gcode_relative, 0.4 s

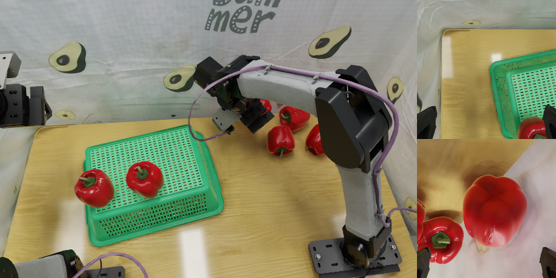R 388 -142 101, 41 -45 -80, 86 47 18, 89. L 276 345 299, 44 -4 -89, -4 -100 2, 89. Camera -103 38 773, 51 -6 -86, -12 -99 0

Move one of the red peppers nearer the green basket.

T1 G91 G1 X-0.2 Y1.0 Z0.8 A0.3 B0.3 C0.1 S89.2
T2 G91 G1 X0.0 Y0.0 Z0.0 A0.0 B0.0 C0.0 S89.5
